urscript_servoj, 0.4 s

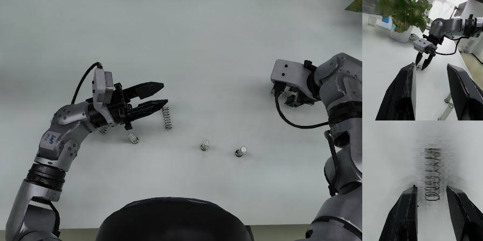R joints -61 -45 51 53 4 13 67, 335 -244 15, 7 20 -98, 94 -35 -1, 29. L joints -24 42 -17 5 -57 10 -56, 290 46 156, 28 -95 13, -91 -23 34, 32. Camera 99 7 718, 24 0 -97, 0 -100 0
servoj([-1.0583, -0.7926, 0.8984, 0.9299, 0.0724, 0.2350, 1.1726]) # right
rq_move(162) # right
servoj([-0.4158, 0.7384, -0.3017, 0.0902, -0.9868, 0.1799, -0.9742]) # left
rq_move(153) # left

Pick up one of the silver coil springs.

rq_move(255) # right
servoj([-0.4151, 0.7392, -0.3015, 0.0887, -0.9871, 0.1799, -0.9733]) # left
